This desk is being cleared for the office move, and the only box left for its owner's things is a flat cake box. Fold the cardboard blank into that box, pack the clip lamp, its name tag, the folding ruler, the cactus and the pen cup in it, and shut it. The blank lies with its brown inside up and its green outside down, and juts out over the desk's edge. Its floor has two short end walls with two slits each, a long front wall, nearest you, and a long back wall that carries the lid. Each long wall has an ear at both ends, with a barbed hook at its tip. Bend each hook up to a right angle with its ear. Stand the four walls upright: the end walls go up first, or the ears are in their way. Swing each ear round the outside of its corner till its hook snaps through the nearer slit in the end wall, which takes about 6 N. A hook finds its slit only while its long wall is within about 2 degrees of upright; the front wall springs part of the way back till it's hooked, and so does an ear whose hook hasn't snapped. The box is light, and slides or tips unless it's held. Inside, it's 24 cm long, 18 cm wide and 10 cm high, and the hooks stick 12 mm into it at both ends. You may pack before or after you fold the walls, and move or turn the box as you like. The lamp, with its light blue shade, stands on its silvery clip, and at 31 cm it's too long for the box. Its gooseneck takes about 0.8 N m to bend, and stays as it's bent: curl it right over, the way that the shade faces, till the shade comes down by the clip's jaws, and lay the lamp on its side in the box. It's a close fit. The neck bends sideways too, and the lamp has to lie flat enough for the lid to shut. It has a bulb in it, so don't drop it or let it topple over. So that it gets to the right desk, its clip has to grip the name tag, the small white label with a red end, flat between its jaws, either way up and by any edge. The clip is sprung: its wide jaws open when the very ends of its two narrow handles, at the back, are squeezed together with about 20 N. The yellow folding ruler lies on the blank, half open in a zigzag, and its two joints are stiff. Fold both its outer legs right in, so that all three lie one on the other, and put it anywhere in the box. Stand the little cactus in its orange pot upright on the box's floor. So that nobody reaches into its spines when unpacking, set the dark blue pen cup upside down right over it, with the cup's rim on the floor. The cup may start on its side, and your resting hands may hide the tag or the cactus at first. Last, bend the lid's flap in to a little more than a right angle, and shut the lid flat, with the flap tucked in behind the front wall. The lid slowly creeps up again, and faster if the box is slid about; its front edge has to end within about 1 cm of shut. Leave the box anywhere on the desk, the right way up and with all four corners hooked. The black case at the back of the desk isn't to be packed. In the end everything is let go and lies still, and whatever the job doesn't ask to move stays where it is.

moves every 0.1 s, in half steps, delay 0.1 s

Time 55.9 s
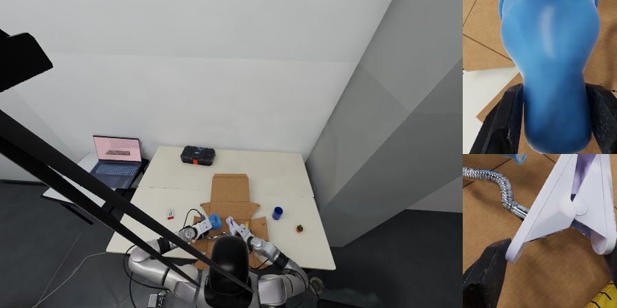C546 R509749337437560550564502577073e571714283 L470739342541575552548531418046e420678292

R500512504 L499526480494492504490
R500508506 L497526482494490504490
R501506510 L495526484494486502490
R501506510 L495526484496486502490
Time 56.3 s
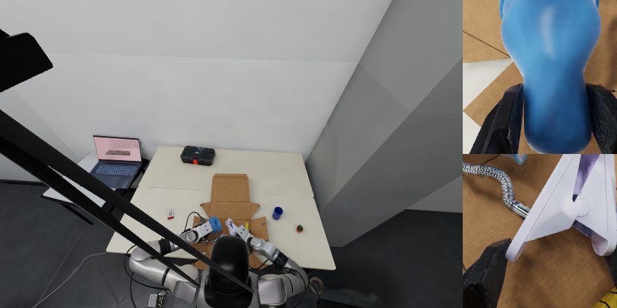C546 R509752336437561547562504578073e571714284 L470742340537576553549532419046e420679292

R501502512 L495522484494488502490
R501500512504504502490 L497520488496492502490
R501500512504504502490 L497520490496494500490
R501502514504504504490 L497522492
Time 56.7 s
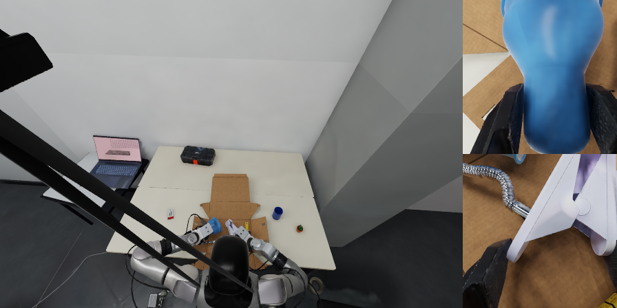C546 R509754335437562547561503579072e571715284 L469744339533577555552533421045e420680293

R501502514504504504490 L497520492
R503498516504504504490 L497516492
R503496512 L497516490
R503496510 L499516488494498500490
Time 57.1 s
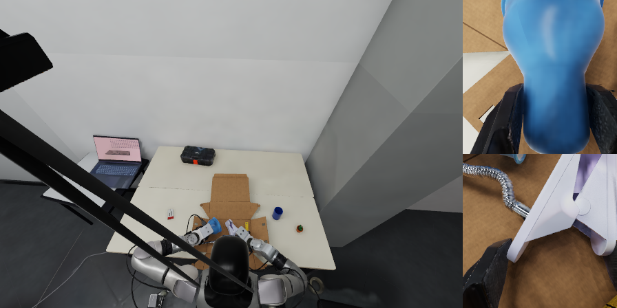C546 R508755336437561547562503579072e570715283 L469745340533576556553534422045e420681294

R503494510 L497516488494498500490
R503496510 L499516486494498500490
R501494510 L497516486494498500490
R501496510 L497516486494498500490
R501494508 L497514486492498501490
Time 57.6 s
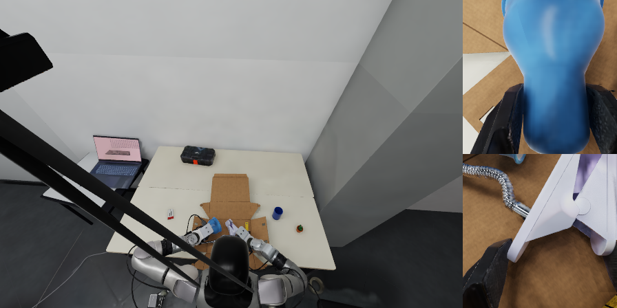C546 R509755336437561548562503579071e570715283 L469745340533576556554534423045e420681294

R500494506 L497514486492500501490
R500494506 L497514486492500501490
R500496504 L497514488492500501490
R500496504 L497514486492500501490
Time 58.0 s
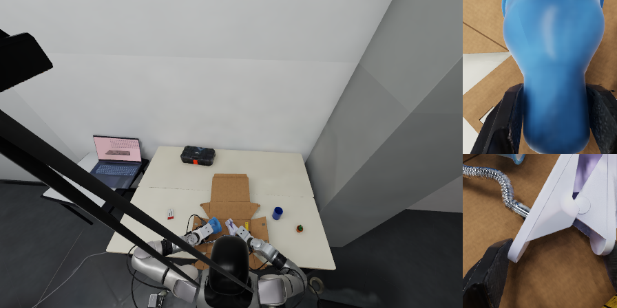C546 R509755337437561548562503578071e570715283 L470745340533575557554534423045e420682294

R500496504 L497514486492500503490
R500496504 L497514486492500503490
R500496502 L497514484492500503490
L497512486494500502490
L497512486494500502490
L497512486494500502490
L495512486492500503490
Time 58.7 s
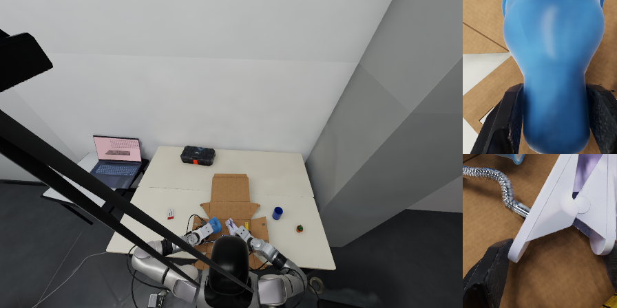C546 R509755337437561548563503578070e570715283 L470745340533575557554534423045e420682294

R498498502502500500514 L495512486492502503521
R498498502502500500513 L495510490494500502521
R500500502502500500511 L497508490496500500519
R512516495496500494500 L503490510506498498500
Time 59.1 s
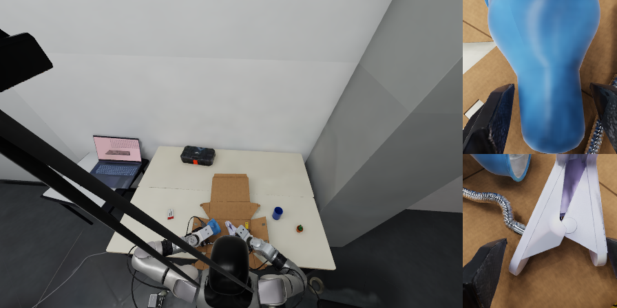C546 R507752337435557549562503578081e570715283 L469748337532579552553530421063e420682294

R512516495496500494500 L503488512506500498500
R508514495498500494500 L499492510
R504508496 L499492510
R502506498 L498494506
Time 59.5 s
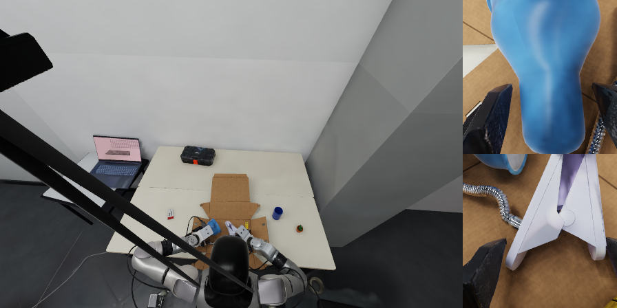C546 R508754337436559549562503578082e570715283 L469748338533578553554531421065e420682294

L500498504
R504498498502506504500
R508496497507512508500
R510490499511516511500 L491476487
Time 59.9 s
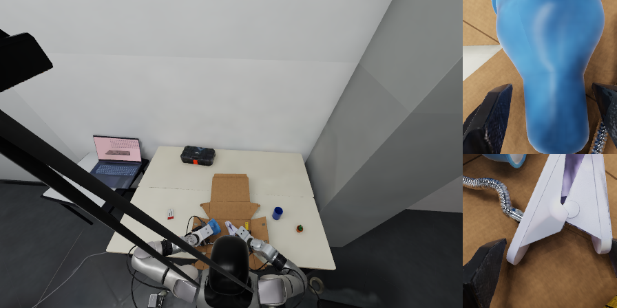C546 R509755336436559549563504577082e570716282 L469747338533578554554531422065e420681293

R510484505515518511500 L482456469
R512484505515518511500 L480440465
R512484503515518511500 L488440467
R510484503515516511500 L503456508507502491492
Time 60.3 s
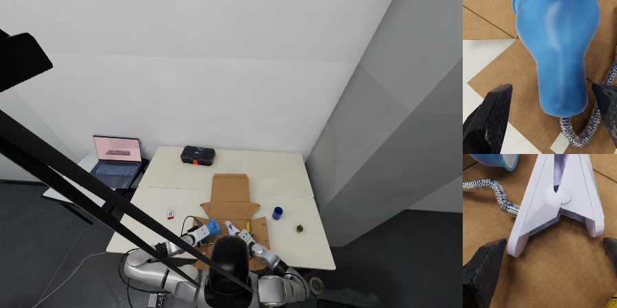C546 R511754335439552560572504570082e571717275 L464738335532577556553534423065e419675287

R510484501515516513500 L511472545517502487492
R504486504511510509500 L517484573521496481495
R502490506508506505500 L506484586523488480500
R500494506 L503488570519486481500
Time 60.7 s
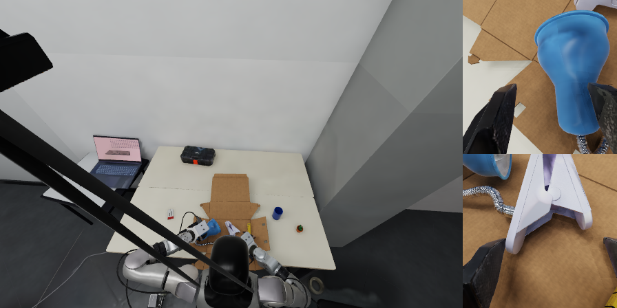C546 R512753335440546566576504565082e571717271 L468733342538569562556535425058e419674286

R498496504 L491488571517478479500
L481486573514472475500
L469488572512466471500
L454488567512462473500
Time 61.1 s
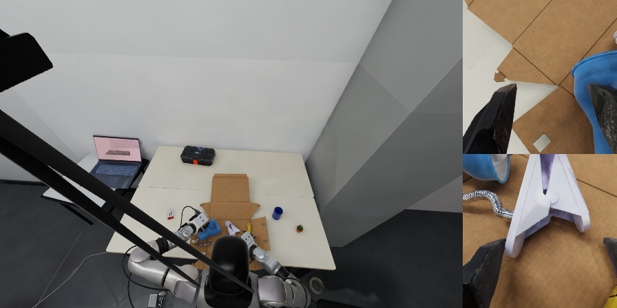C546 R512753335441544567576503565082e571718271 L466731356538555574571533438058e419679291

L442492556510460473500
L435496549510460473500
L424504537506458476500
L418506532506458478500
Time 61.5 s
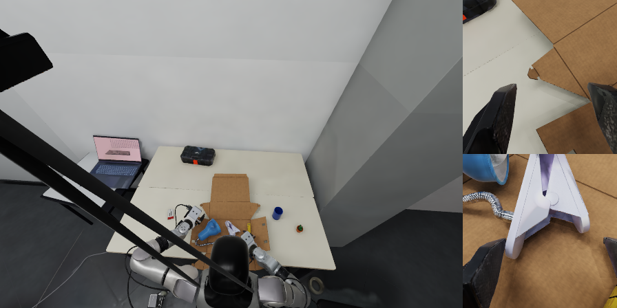C546 R512753335441544568576503565082e570718271 L458731364529548583586525455058e420681292

L441504520503470486500
L441508512503472486500
L430514507501468486500
L436514504501472488500
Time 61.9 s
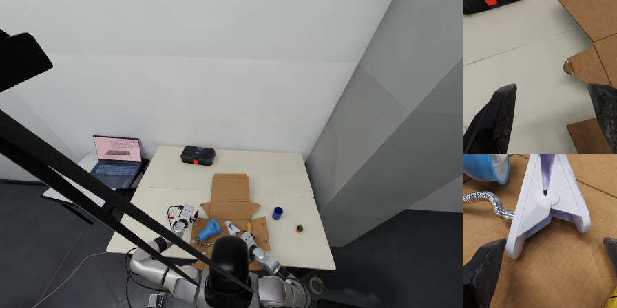C546 R512753335441544568576503565082e570718271 L447732367518544588595517472058e419683292

L434516499499470488500e495514486
L427522491497468488500e495514484
L431514495501470490500
L434504499503472490500
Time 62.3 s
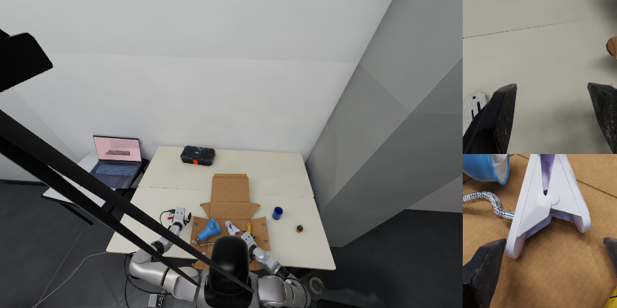C546 R512753335441544568576503565082e570718271 L434737366504545589599510491058e418685289

L429516487501470492500
L427522481497470492500
L447514488500478494500
L455514487498482494500
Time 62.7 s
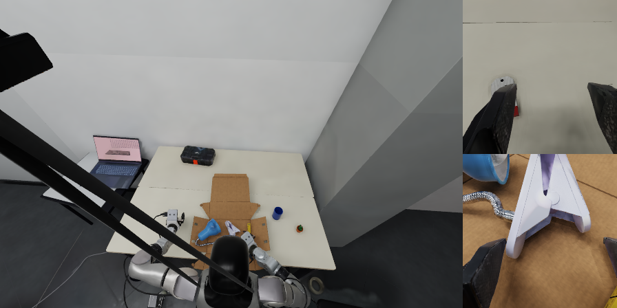C546 R512753335441544568576503565082e570718271 L425740365493545589600505505058e418686288

L457514487498484496500
L459516485498484496500
L463514486498486498500
L469514488498488498500
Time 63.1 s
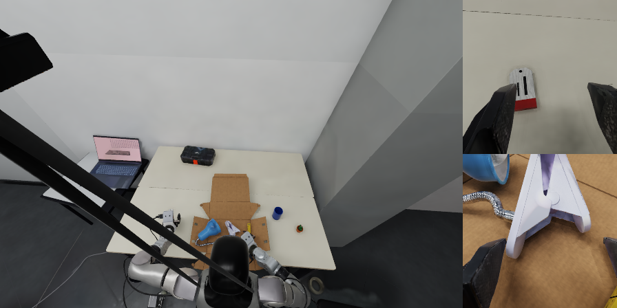C546 R512753335441544568576503565082e570718271 L419741363486546588599502514058e418687287

L473512488496490498500
L475512490498490498500
L475512488496492498500
L471510488498490500500
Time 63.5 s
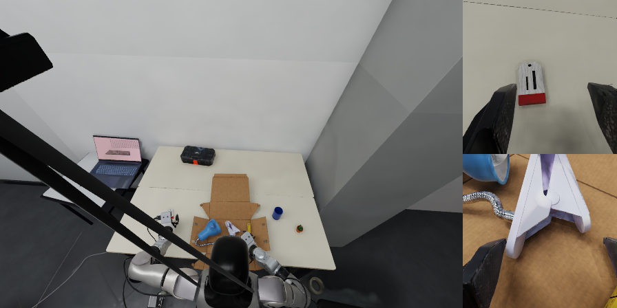C546 R512753335441544568576503565082e570718271 L416743362484546587598501518058e418687287

L477510490498492500500e497508488
L479506491498494502500e497508488
L488500499
L494492504
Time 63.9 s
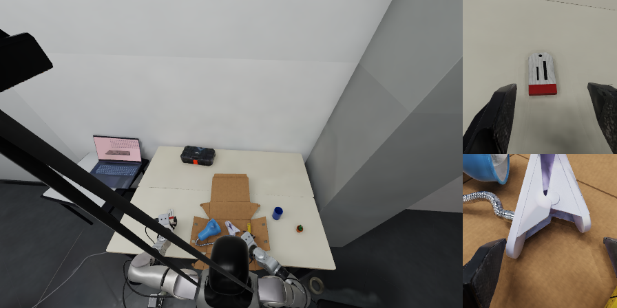C546 R512753335441544568576503565082e570718271 L414745360481548586598500522058e417689286

L492500499
L494502496
L494502496
L494502496
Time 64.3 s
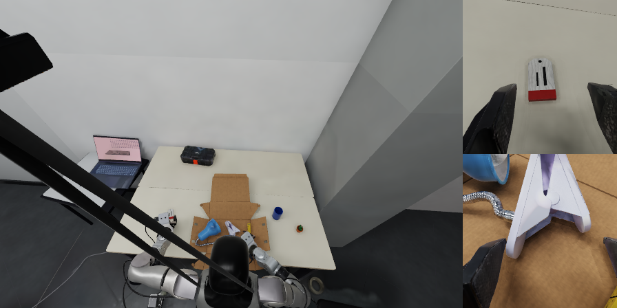C546 R512753335441544568576503565082e570718271 L414744361481547586598500521058e417689286

L496502498
L496500498
hold
hold
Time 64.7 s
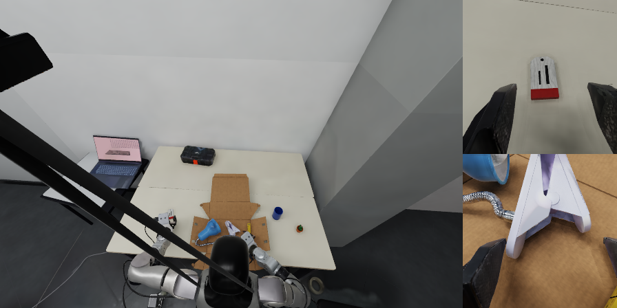C546 R512753335441544568576503565082e570718271 L413744361480547586598501522058e418689286

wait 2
R496496500503500492500 L495518514500496500493
R494492498509502485500 L490532525500494498493
R492492499509502481500 L486538529500492500500
R492496505507500487500 L483532521498494502500
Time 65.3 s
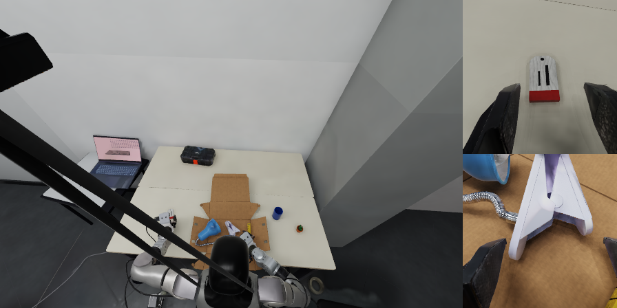C546 R511752335444545569577496564082e570718271 L412748364478547585597500525052e418693288

R493502509504500494500 L489528517500496502500
R495506510 L493526515498496500500
R497510510 L497522512
R499508508 L499512508e506524498
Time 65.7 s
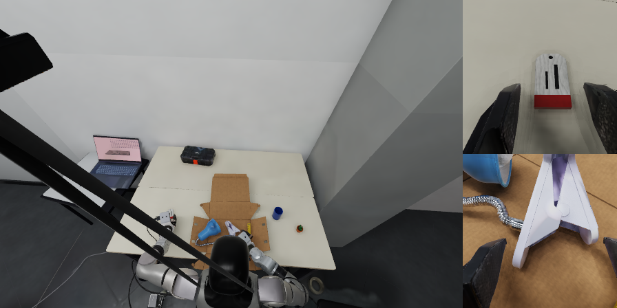C546 R510752336445545570576494564082e569719273 L410752366475547585596501528052e420698290

R499508508 L500514506e506524496
R497506510 L501508510
R495506512 L501508514
R495508510 L503512512
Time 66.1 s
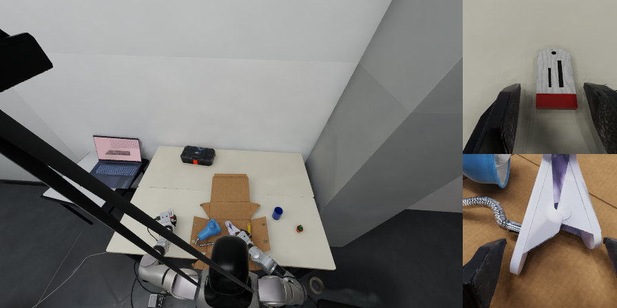C546 R508753338445545570576494564082e568720274 L409755367475548584596501528052e421702290

R499508508 L505508510
R500506506 L504504506
R502502504 L506502504
R500500502 L508502503
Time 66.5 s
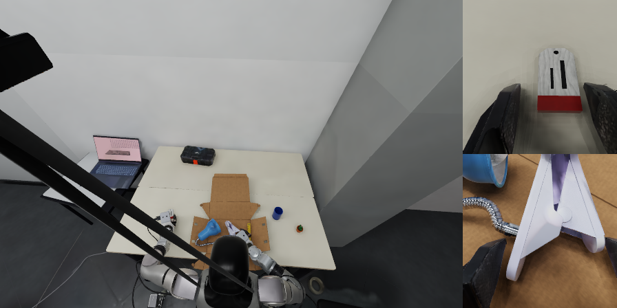C546 R508754338445546570577494564082e567720275 L409756368474548584596501528052e422703290

L506502504
L506502504
L506500504
L504500502
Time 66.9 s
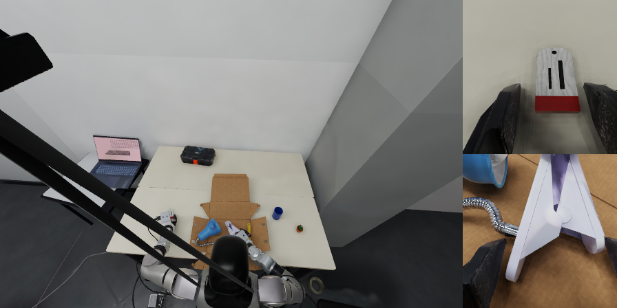C546 R508754338445545570577493564082e567720275 L409756368475548584596501528052e422703290

hold
hold
hold
R500500500500500500463 L500500500500500500460
R500500500500500500463 L500500500500500500460
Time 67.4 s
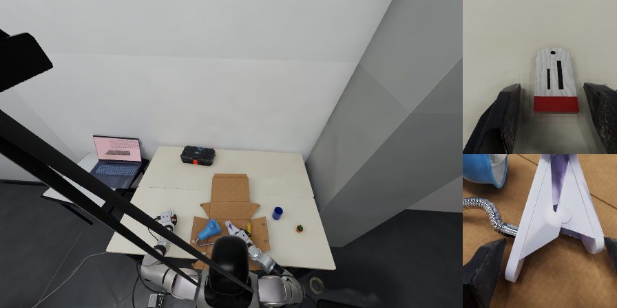C546 R508754339445546570577493564076e567720275 L410756368475548584596501528045e422703291

R500500500500500500476 L500500500502500500461
R498500500500500500480 L500500500502500500467
R498500500500498500482 L500500500500500500467
R498500500498498500485 L500500500500500500467
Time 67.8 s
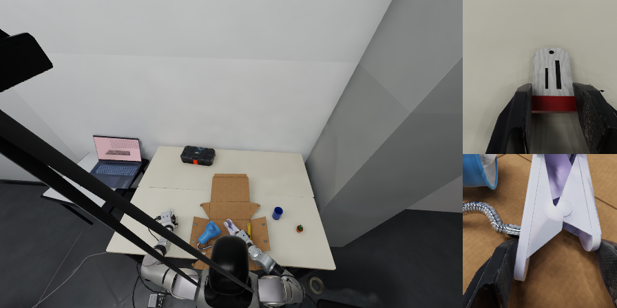C546 R509754339446546571577493564059e567720275 L410756368475547585596500528033e422703291

R498500498498498502488
R498500498498500502491
R500500498500500502491
R500500498500500500491
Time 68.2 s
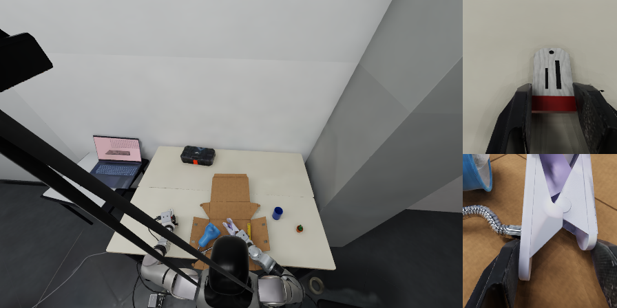C546 R508754339446546570576493564054e567720275 L410756368475547585596500528033e422703291

hold
hold
R500500498498504502490
R500500498498508502490
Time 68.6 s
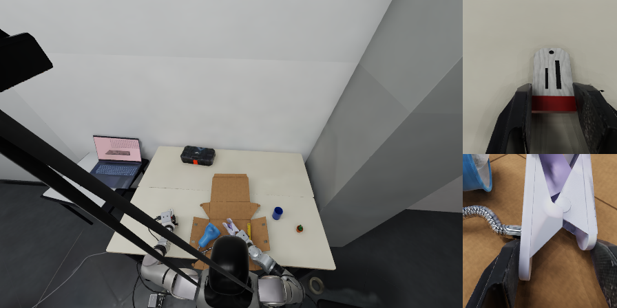C546 R508754339445546570577493564053e567721275 L410756368475547585596500528033e422703291

R502500498496512504490
R502500498496512504490
R502500498498512506504
R502500500498512504500
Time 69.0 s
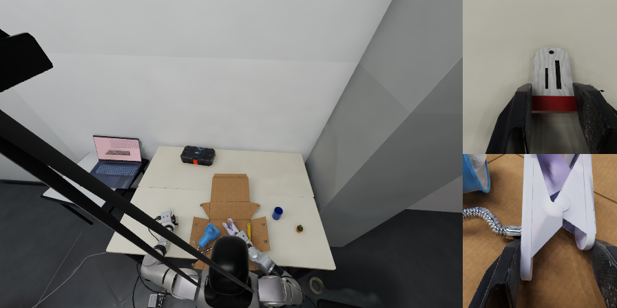C546 R508754338448546572580496560051e566721273 L410756368475547585596500528033e422703291

R502500500498514504500
R502502500498514504500
R504500502498510504500
R504500502500506502500
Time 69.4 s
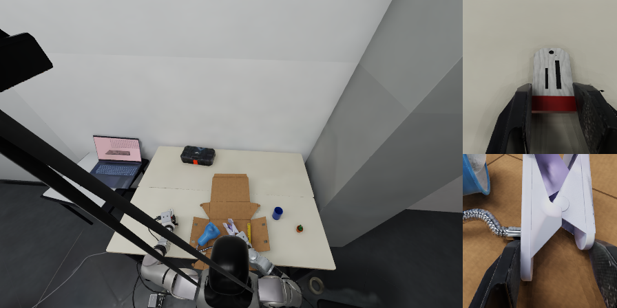C546 R508754337451546574583499555051e565723272 L410756368475547585596500528033e422703291

R504500502
R504500502
R504500502
hold
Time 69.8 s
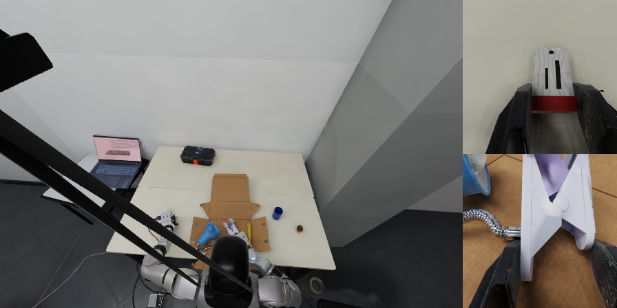C546 R508754337452545575584500554051e565723271 L410756368475547585596500528033e422703291

hold
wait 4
L500470500
L500440500
L514422505502504500490
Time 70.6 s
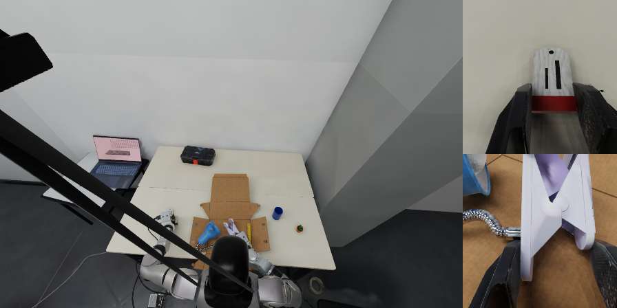C546 R508754337452545575584500554051e565723271 L409753368475547585596502527033e421701290

L531424510506508498490
L555430518514520501490
L572430527522530502490
L587428534526538504490
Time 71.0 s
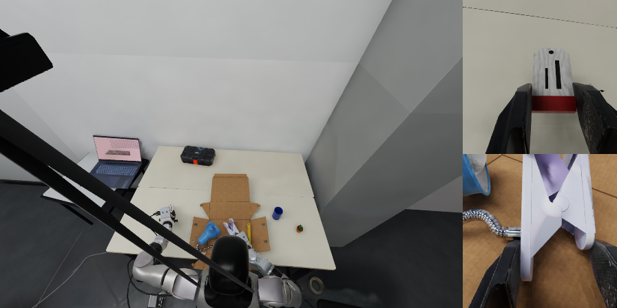C546 R508754337452545575584500554051e565723271 L415742369481544588598502520033e419693288

L589424538528540506490
L593422538530540506490e502506504
L593424536530540506490e504512506
L595424534530542506490
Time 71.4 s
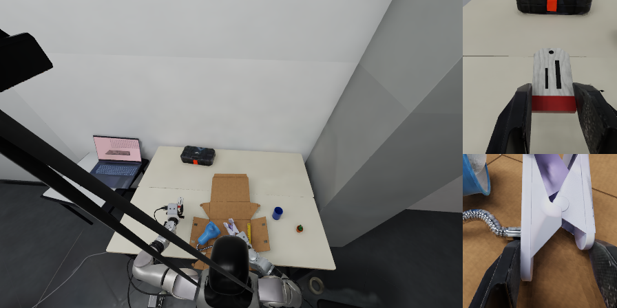C546 R508754337452545575584500554051e565723271 L430731375501530595600503497033e419693289

L590428528528542506490
L590428520528542506490
L587430512529540508490
L590430500529540508490
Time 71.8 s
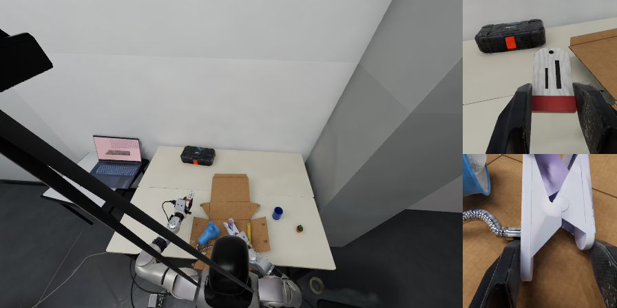C546 R508754337452545575584500554051e565723271 L445720379525516596596509474033e420694291

L594432492529540510490
L591438484529538508490
L587442480529538508490
L565456482520528505490
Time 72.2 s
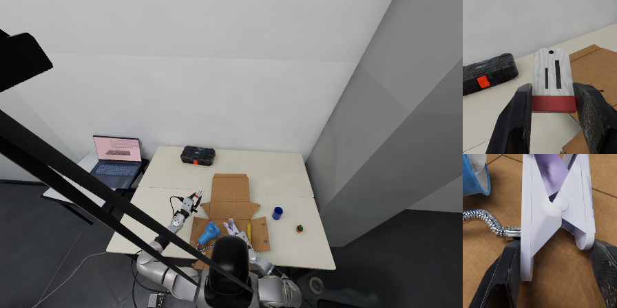C546 R508754337452545575584500554051e565723271 L461710377548503588585522453033e420694293

L563454482520528507490
L569452479520530507490
L561456484518526505490
L563458480520530505490
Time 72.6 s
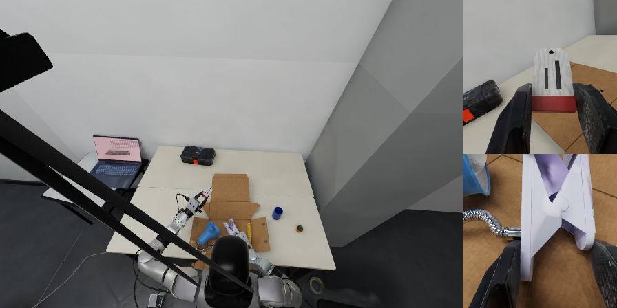C546 R508754337452545575584500554051e565723271 L471703374561497579576532443033e421694295

L568456475522534506490
L551464480518526505490
L549468477519526507490e509512511
L556466468523530508490e511514513
